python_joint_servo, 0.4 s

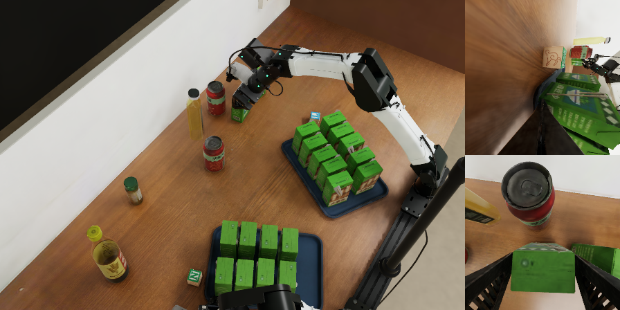R joints 3 139 121 -40 -3 -4, 599 -203 87, 51 7 -86, 14 -99 0, 83. L joints 44 128 64 -50 60 28, 301 339 19, 46 -76 -46, 23 -40 89, 0. Camera 78 580 1101, 33 -47 -82, -82 -58 0
right.servo_j([0.050, 2.427, 2.115, -0.694, -0.052, -0.063])
right.gripper.move(0.083)
left.servo_j([0.764, 2.229, 1.110, -0.864, 1.043, 0.487])
left.gripper.move(0.000)

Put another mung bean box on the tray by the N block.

right.servo_j([0.052, 2.427, 2.115, -0.693, -0.049, -0.063])
right.gripper.move(0.080)
left.servo_j([0.765, 2.243, 1.094, -0.833, 0.948, 0.480])
